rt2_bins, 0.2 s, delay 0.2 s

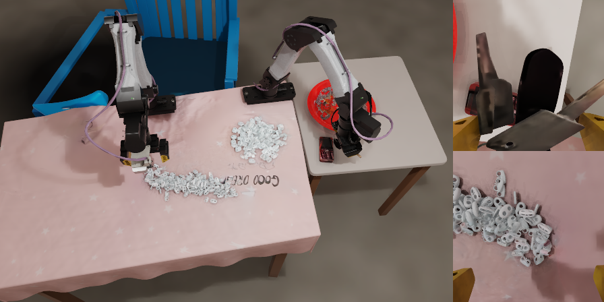R 297 -229 180, 23 0 -97, 0 -100 0, 93. L 274 449 111, -4 22 -98, 99 10 -1, 73. Camera 933 -42 1239, -52 6 -85, 13 99 -1

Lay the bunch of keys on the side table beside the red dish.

0 128 128 128 128 128 128 2 125 139 111 129 128 142 71
